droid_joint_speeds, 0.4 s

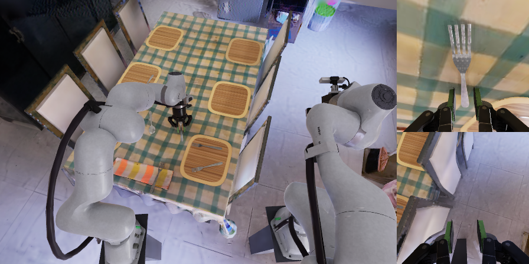R joints -23 -64 9 -160 19 123 -23, 346 -441 388, 48 -1 -88, -1 -100 0, 39. L joints -11 43 -15 -93 1 115 -26, 531 117 19, -36 -1 -93, 4 -100 -1, 30. Camera -157 43 1134, 51 -2 -86, -5 -100 -1

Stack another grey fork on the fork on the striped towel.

[0.00, 0.00, 0.00, 0.00, 0.00, 0.00, 0.00, 0.55, 0.00, 0.01, 0.00, 0.00, 0.00, 0.00, 0.00, 0.66]
